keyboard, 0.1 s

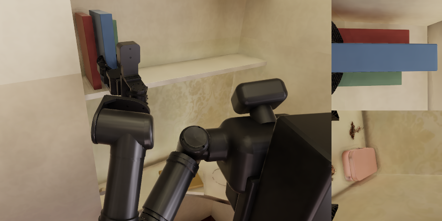R 487 723 849, -27 28 92, 96 2 27, 105. L -179 188 681, -46 -21 86, 88 0 47, 34. Camera 914, 0 48 88, 100 0 0

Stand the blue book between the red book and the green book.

L> a2 f3 w6 x34
